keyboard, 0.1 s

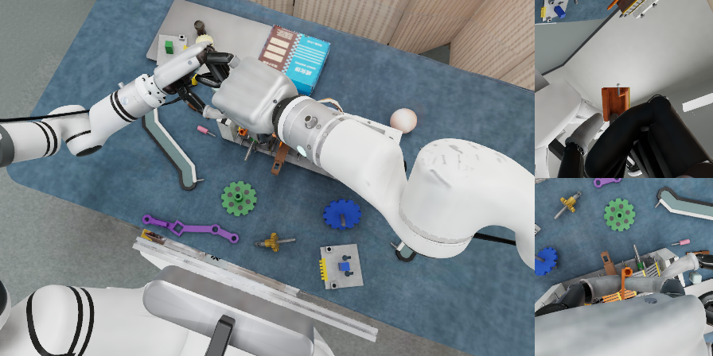R -27 449 195, -6 100 -4, -76 -2 64, 1, tips 4 103 111, -7 109 140, -14 81 85, -30 80 74, -46 82 66. L -52 452 249, 76 1 -65, 53 -59 61, 50, tips 10 89 131, 27 133 147, 22 86 74, 40 82 70, 57 84 62. Camera 751, 1 97 25, 100 -1 0

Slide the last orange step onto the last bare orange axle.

R> x1 L> a1 z8
